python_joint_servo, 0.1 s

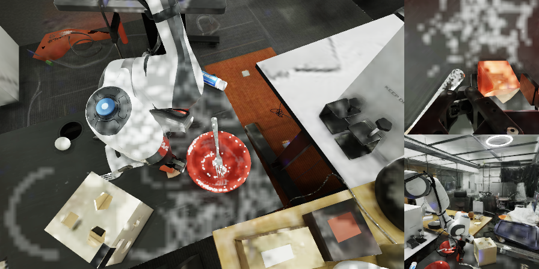R joints 4 69 4 -84 4 147 23, 626 112 22, -13 12 -99, 39 92 6, 56. Camera 834 207 624, -45 0 -89, -2 100 0
arm.servo_j([0.067, 1.204, 0.076, -1.460, 0.074, 2.568, 0.394])
arm.gripper.move(0.056)

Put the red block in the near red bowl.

arm.servo_j([0.067, 1.207, 0.075, -1.465, 0.087, 2.581, 0.378])
arm.gripper.move(0.052)
